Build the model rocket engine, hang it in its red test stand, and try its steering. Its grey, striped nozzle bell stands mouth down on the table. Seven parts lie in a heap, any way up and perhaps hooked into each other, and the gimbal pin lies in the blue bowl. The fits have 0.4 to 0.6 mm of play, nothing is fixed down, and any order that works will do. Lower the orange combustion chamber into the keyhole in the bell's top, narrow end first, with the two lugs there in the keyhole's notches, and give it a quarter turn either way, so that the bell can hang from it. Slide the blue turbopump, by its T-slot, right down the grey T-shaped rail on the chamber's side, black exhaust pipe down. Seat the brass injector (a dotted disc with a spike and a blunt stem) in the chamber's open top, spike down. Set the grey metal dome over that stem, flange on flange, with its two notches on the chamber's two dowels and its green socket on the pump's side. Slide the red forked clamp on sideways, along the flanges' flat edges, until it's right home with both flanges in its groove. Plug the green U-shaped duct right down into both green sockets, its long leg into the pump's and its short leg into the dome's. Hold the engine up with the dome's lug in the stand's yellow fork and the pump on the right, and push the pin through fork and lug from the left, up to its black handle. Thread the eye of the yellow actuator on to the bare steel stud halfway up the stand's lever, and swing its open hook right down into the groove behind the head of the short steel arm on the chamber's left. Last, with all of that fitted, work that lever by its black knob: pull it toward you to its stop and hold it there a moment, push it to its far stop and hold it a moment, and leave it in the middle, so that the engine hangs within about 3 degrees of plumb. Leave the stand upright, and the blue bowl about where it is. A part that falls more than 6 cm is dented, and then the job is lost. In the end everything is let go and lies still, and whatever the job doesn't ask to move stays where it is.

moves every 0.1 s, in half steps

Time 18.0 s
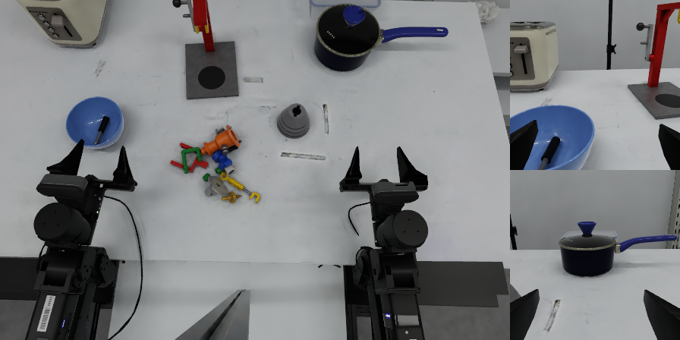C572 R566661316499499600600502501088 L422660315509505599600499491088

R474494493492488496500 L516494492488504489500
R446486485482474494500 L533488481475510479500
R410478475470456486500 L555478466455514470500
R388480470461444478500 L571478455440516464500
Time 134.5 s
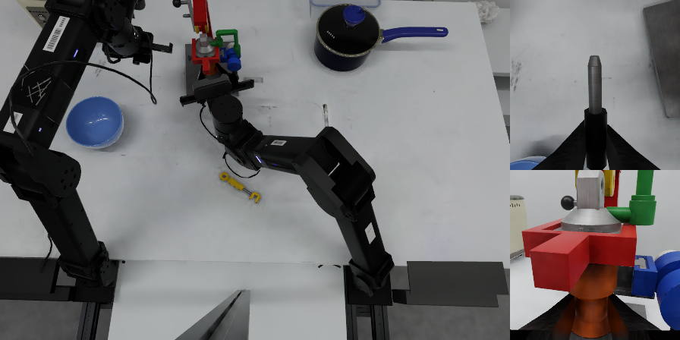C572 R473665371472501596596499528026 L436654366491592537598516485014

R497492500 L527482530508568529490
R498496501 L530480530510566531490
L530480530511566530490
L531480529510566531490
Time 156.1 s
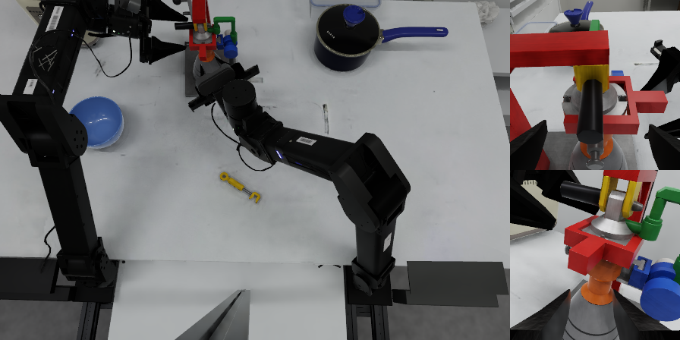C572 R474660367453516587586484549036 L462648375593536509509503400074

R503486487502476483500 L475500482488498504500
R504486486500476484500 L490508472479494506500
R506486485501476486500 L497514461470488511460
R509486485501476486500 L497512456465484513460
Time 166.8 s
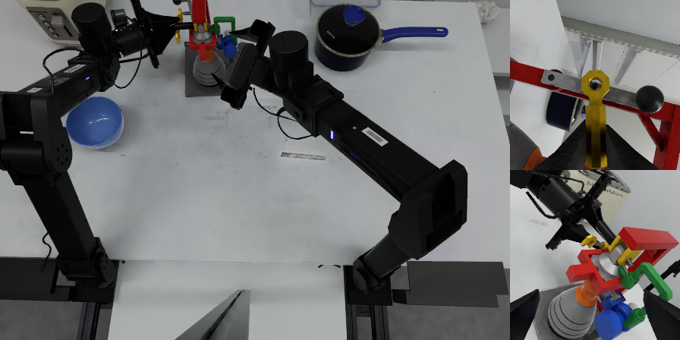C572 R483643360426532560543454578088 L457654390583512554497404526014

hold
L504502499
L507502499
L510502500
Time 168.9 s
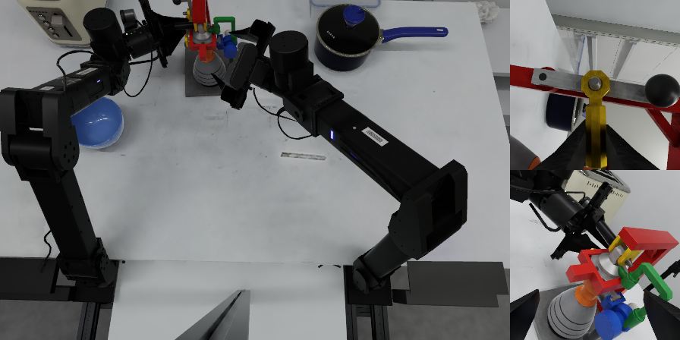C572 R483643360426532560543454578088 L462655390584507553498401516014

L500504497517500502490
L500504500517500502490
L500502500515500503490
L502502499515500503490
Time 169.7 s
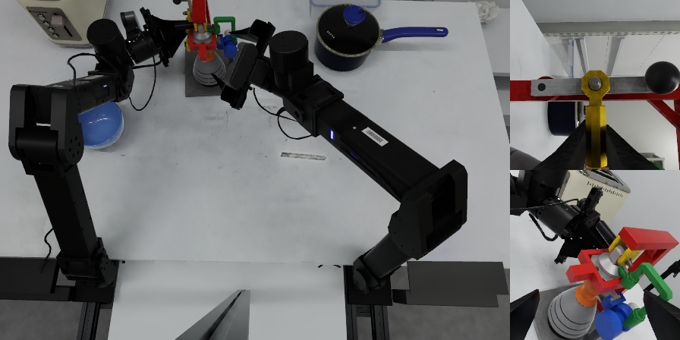C572 R483643360426532560543454578088 L462657390584499554499400499014

hold
hold
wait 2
L499500498503500500518
L499500498503500500518
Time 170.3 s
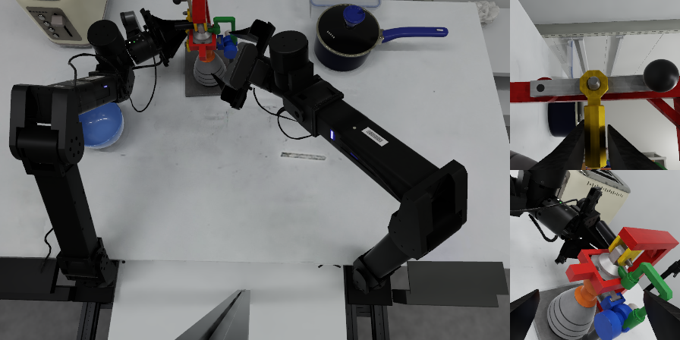C572 R483643360426532560543454578088 L462657390584498554500400497023

L502500499500500500514
hold
L500504500
hold
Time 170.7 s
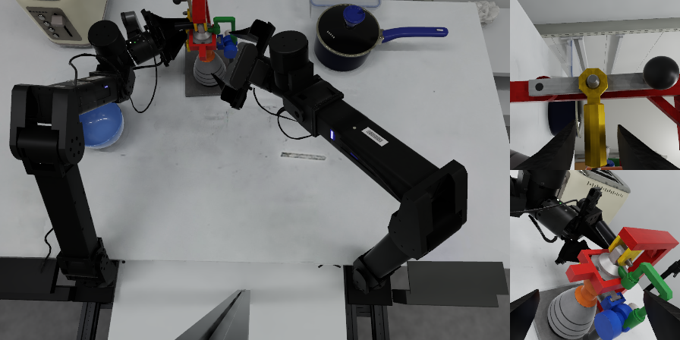C572 R483643360426532560543454578088 L463657390584498554500400496030

hold
hold
hold
L477500488
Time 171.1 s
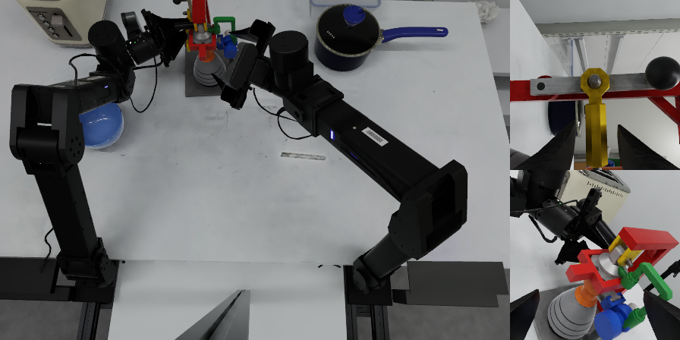C572 R483643360426532560543454578088 L462657390584499554500400498030

L456500474
L446470497500498500508
L452440526498496501507
L468438537
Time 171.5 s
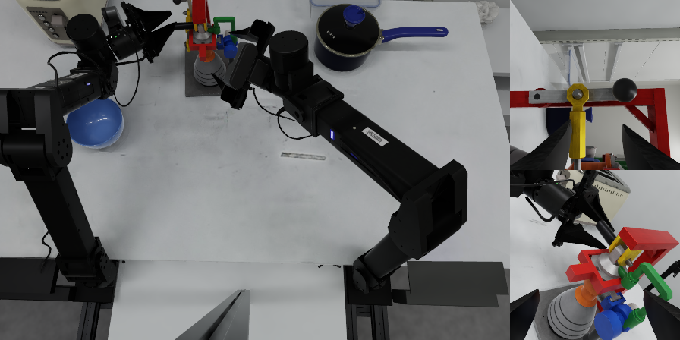C572 R483643360426532560543454578088 L453651392583499556500400499037

L477452532494498499500
L490480516
L499498506
L503504500
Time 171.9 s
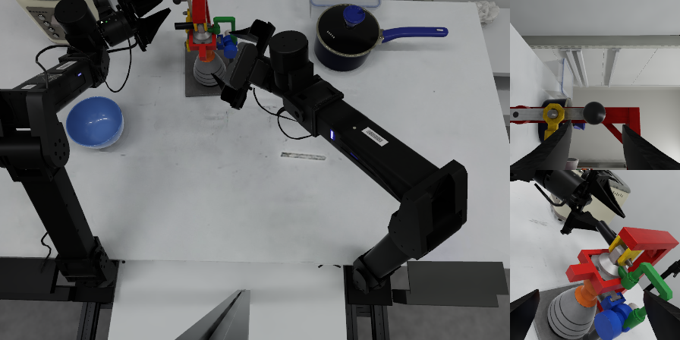C572 R483643360426532560543454578088 L450646395582500557500400501037

hold
hold
L521500514
L537502524
L531504519
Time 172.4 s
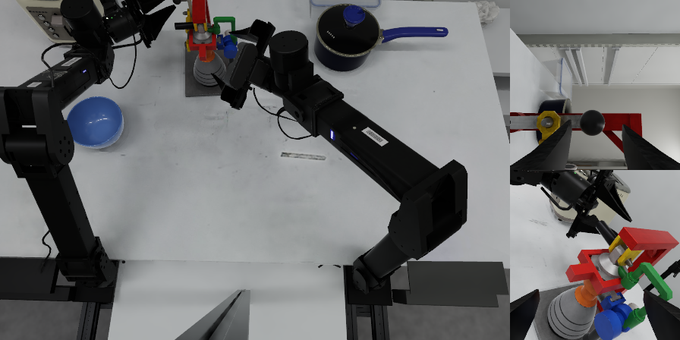C572 R483643360426532560543454578088 L455646397583500556500400501037

L524504514
L517500517
L511502514
L505504506
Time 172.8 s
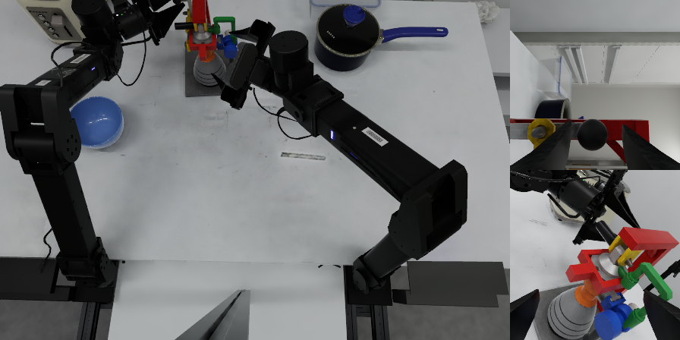C572 R483643360426532560543454578088 L458646399583500556499400501037

L498502504501500502463
L498500504501500502463
L498502501501500502477
L498498501503500500481
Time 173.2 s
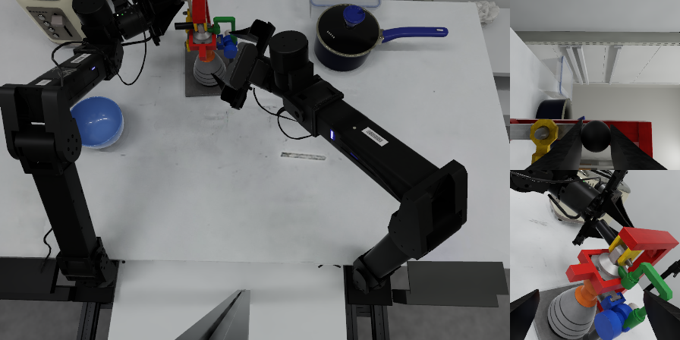C572 R483643360426532560543454578088 L458647399583501556500400502020

L498498501503500500481
L498498501503500500481
L499498496508498501490
L498498491517498502490
L498498488520498502490
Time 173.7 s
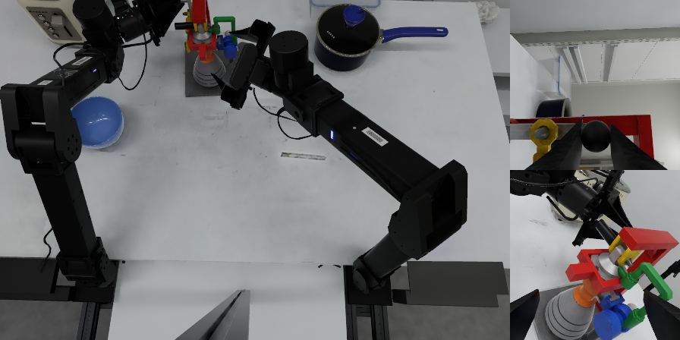C572 R483643360426532560543454578088 L458647398583498555500400496020

L498498488520498502490
L498498488521498501490
L500500487523498502490
L500500487523498502490
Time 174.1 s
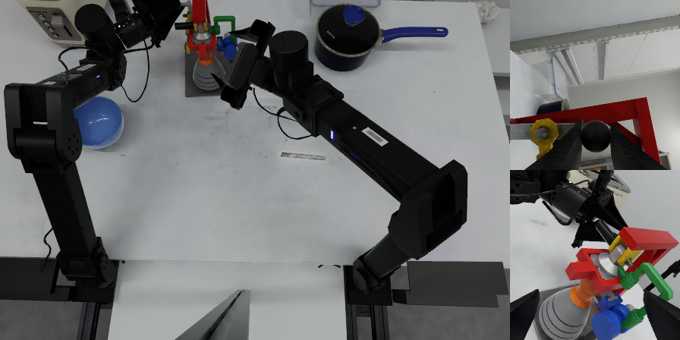C572 R483643360426532560543454578088 L459647395583491554501401483020

L498500488521498501490
L498500488521498501490
L498500488521498501490
L499498493514498501490
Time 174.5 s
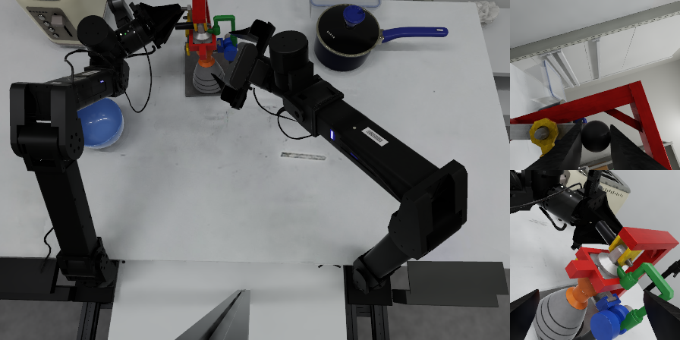C572 R483643360426532560543454578088 L459647393583486553501404472020

L499498498507498499490
hold
hold
hold
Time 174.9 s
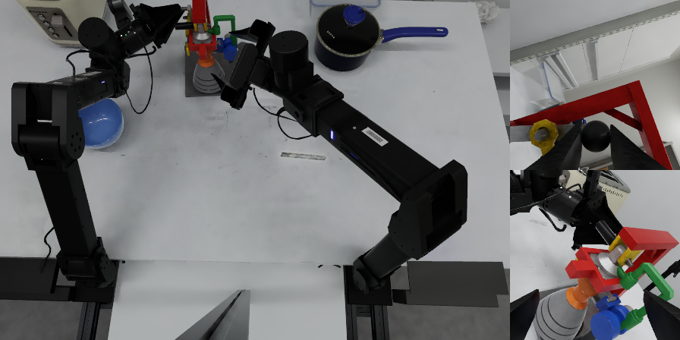C572 R483643360426532560543454578088 L459647393583484553501405470020

hold
hold
hold
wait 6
L498498504493500501490
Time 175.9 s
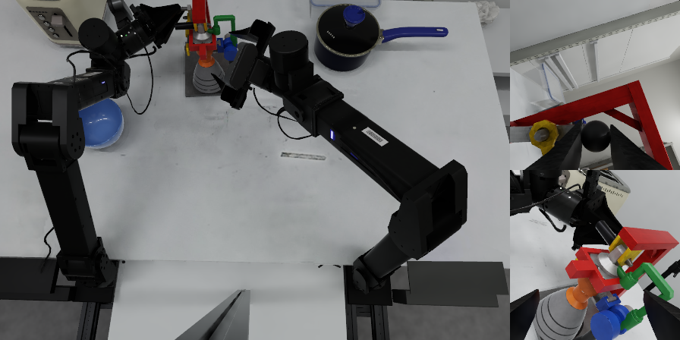C572 R483643360426532560543454578088 L459647393583484554501405470020

L498496510486500501490
L499496514479500499490
L498496517475500497490
L498498517473498496490
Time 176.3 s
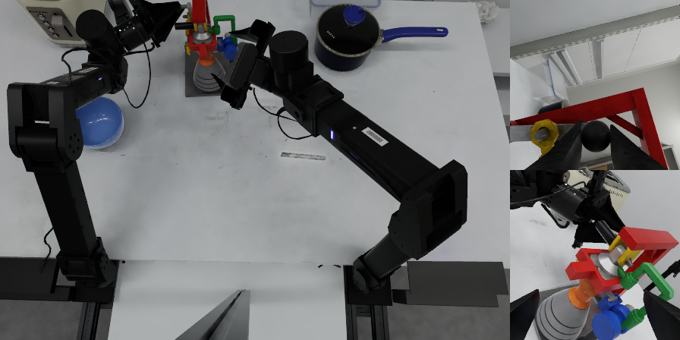C572 R483643360426532560543454578088 L459647395584489554502403478020

L497498518472498494490
L498498520471498496490
L498498520471496496490
L498500520471496496490
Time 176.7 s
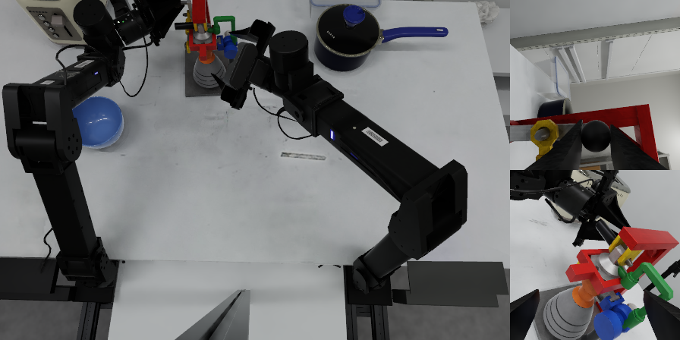C572 R483643360426532560543454578088 L458647397584496554501401490020

L497500518473496496490
L497500518472496494490
L497500518472496494490
L497502518472496494490
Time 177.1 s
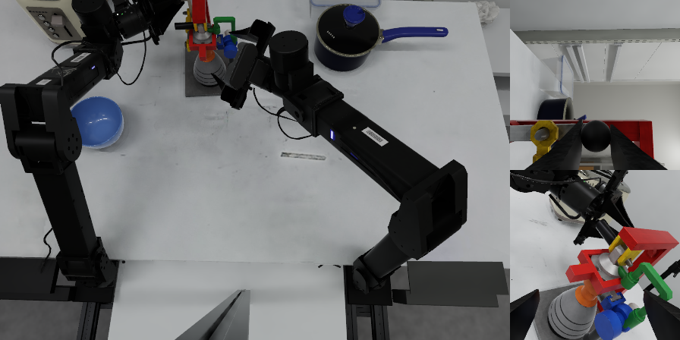C572 R483643360426532560543454578088 L458647400584502555501400502020

L497502518472496494490
L497502518472496494490
L497502518471496496490
L498504517473496496490
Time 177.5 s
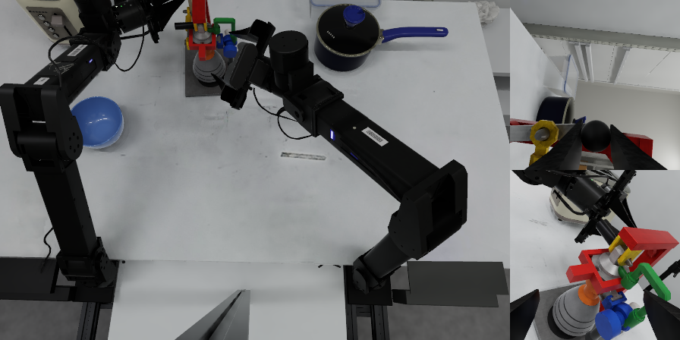C572 R483643360426532560543454578088 L458647402584508554500401514020

L498504517473496496490
L498504517473496496490
L497504515473496496490
L499504511482496497490
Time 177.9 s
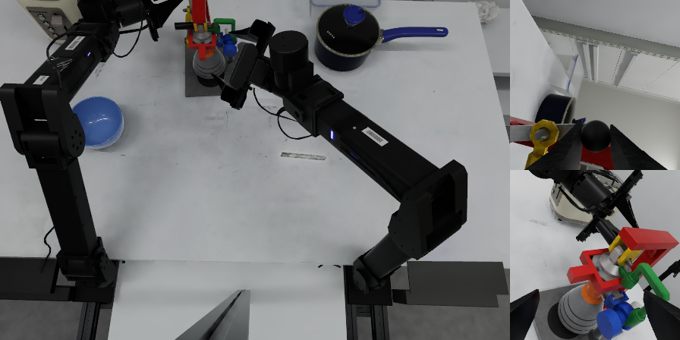C572 R483643360426532560543454578088 L458648404584513553499403525020

L499502506487496497490
L499502506490496498490
L499502506490496498490
L499502506490494498490
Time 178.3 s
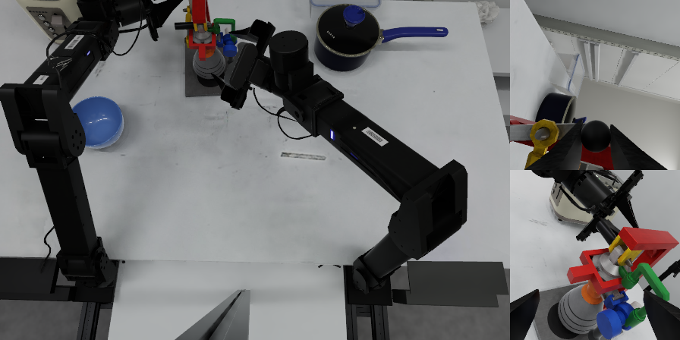C572 R483643360426532560543454578088 L458648404584513552500403526020

L498502507492494496490
L499502506492494496490
L498500507493494498490
L498502507493494498490
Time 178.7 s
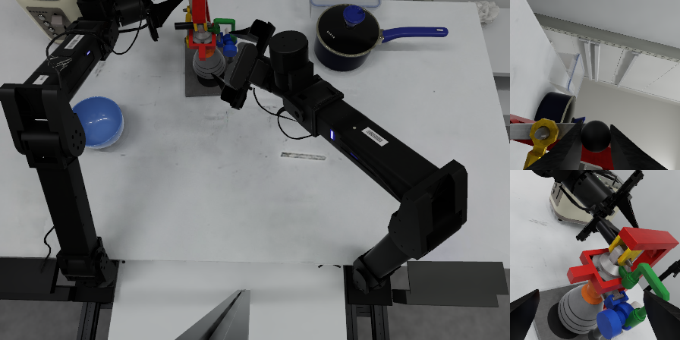C572 R483643360426532560543454578088 L458648404584514552499404528020

L499502506496496498490
L498502504
L498502504
L498502504
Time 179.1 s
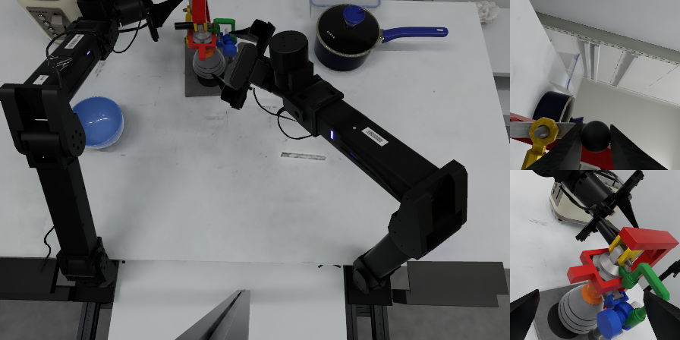C572 R483643360426532560543454578088 L458648404584514552497405530020

L498502504
L498502504
L498500504
L498500504
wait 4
L499500498507498502490
L498498494513498503490
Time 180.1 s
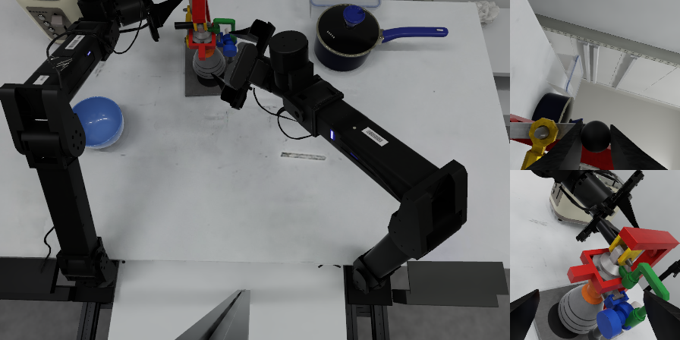C572 R483643360426532560543454578088 L458648405583513554497404529020

L498496491518500503490
L500496487521502504490
L499496486521502504490
L500496484521504504490
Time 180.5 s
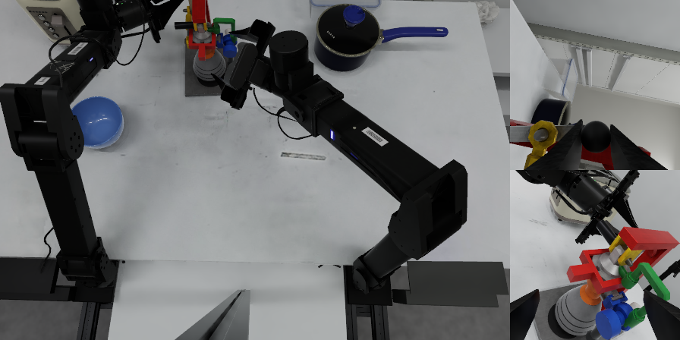C572 R483643360426532560543454578088 L458647403582508557496402519020

L500496484519504505490
L500496482521504506490
L499498480522506505490
L501498479522506505490
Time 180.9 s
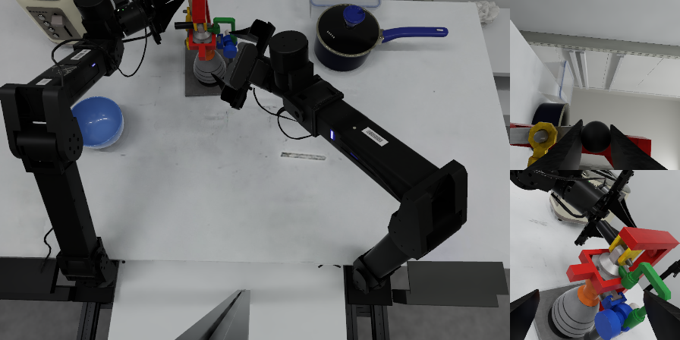C572 R483643360426532560543454578088 L458647402581503558497400509020

L501498479522508505490
L501498479521506506490
L499500483515506506490
L500500487509506505490
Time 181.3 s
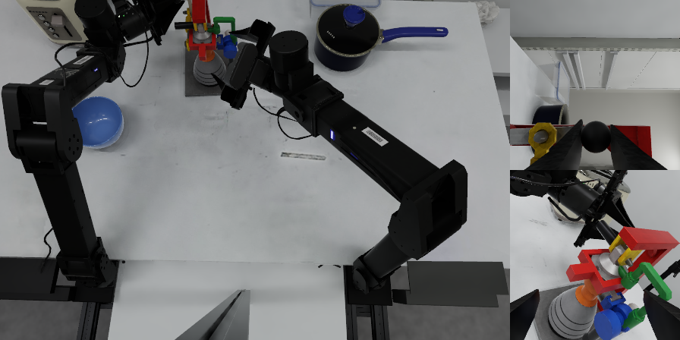C572 R483643360426532560543454578088 L458647400581499558498400501020

L500500490507508505490
L500500490504508505490
L500500490504508505490
L500500490504508505490
L500500490504508505519
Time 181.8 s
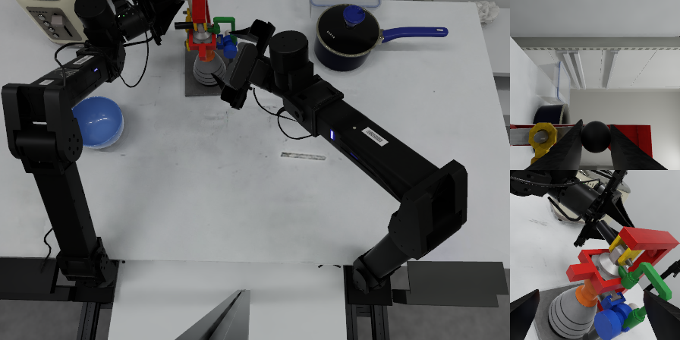C572 R483643360426532560543454578088 L458647400581499558499400500021

L500500490503506503519
L502500490500506500515
L517502486496510498500
L518502488496508498500
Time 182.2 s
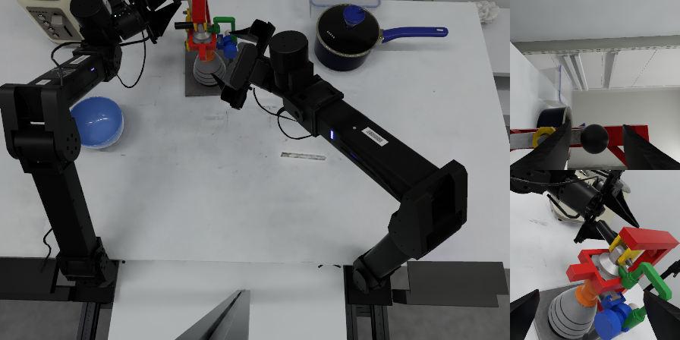C572 R483643360426532560543454578088 L457647400582499558500400497037

L512502490496506498500
L503502495
hold
hold
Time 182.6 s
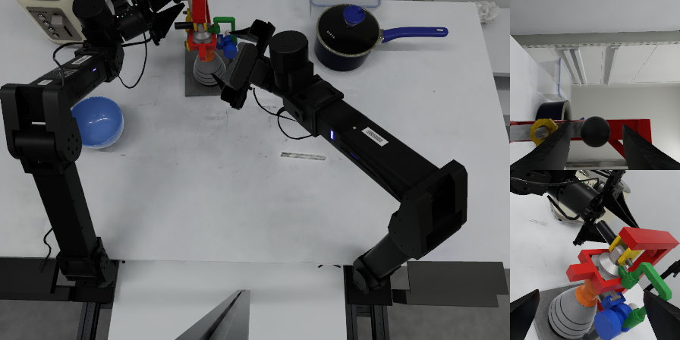C572 R483643360426532560543454578088 L458647399583499556500400499037

L484500490
L470500478
L473498486
L477496488
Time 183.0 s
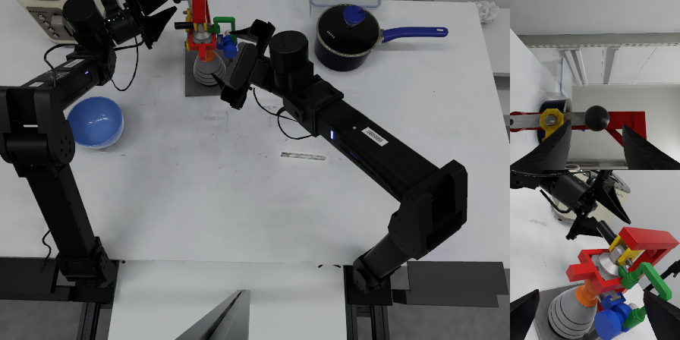C572 R483643360426532560543454578088 L454647396582499557500400500037

L482500484
L476498483
L479496486
L488498492
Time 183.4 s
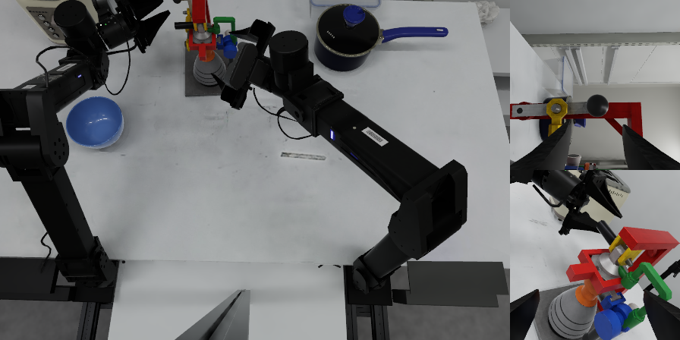C572 R483643360426532560543454578088 L450647394583499556499400500037

L492498494
L489500493
L485498491
L485498491
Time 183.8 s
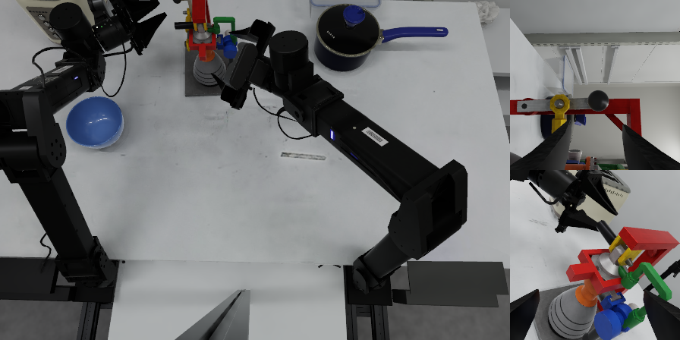C572 R483643360426532560543454578088 L448647392583499556499400500037

L488498492
L493498495
L499496498
hold
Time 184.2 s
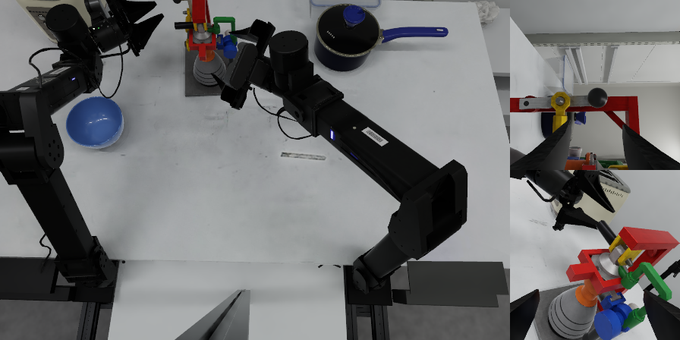C572 R483643360426532560543454578088 L446647392583499556499400499037

hold
hold
hold
hold
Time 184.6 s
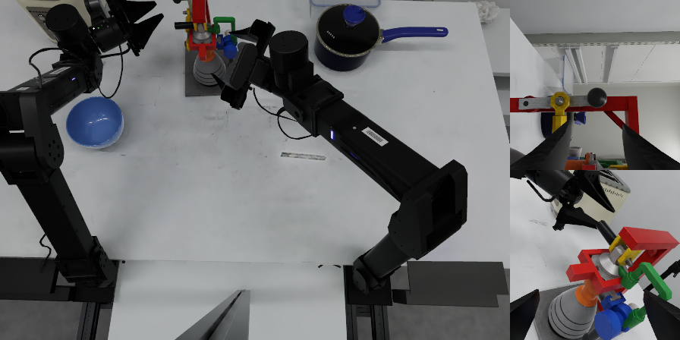C572 R483643360426532560543454578088 L447647392583499556499400499037

hold
hold
hold
hold
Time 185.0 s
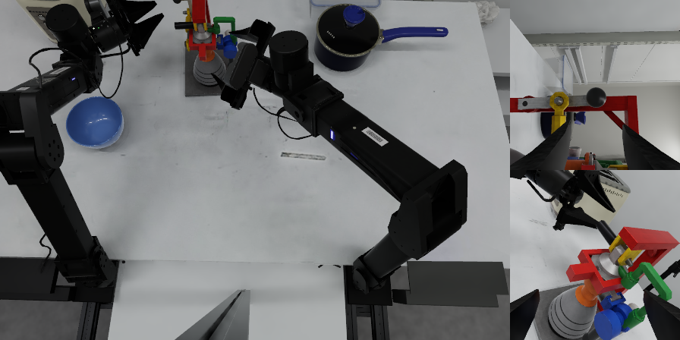C572 R483643360426532560543454578088 L447647392583499556499400499037

hold
hold
hold
hold
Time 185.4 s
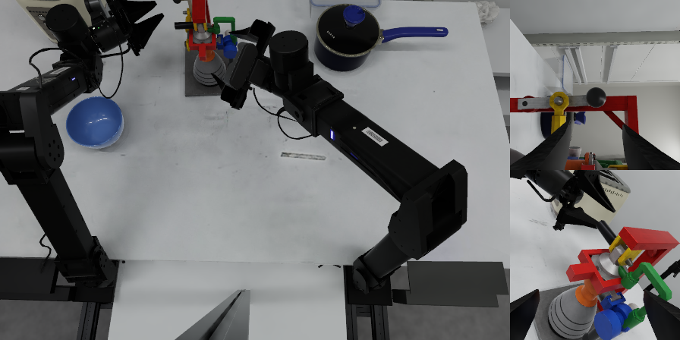C572 R483643360426532560543454578088 L447647392583499556499400499037

done
